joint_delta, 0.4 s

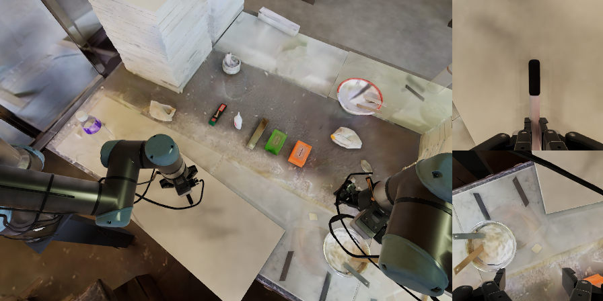R joints 89 -92 99 -97 -90 19, 475 -377 272, 0 0 -100, 35 94 0, 72. L joints 29 -75 114 -130 -89 -117, 367 111 56, 1 0 -100, -83 56 -1, 12. Camera 226 -151 907, 36 20 -91, 49 -87 0

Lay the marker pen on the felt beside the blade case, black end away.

L499498501500500010488
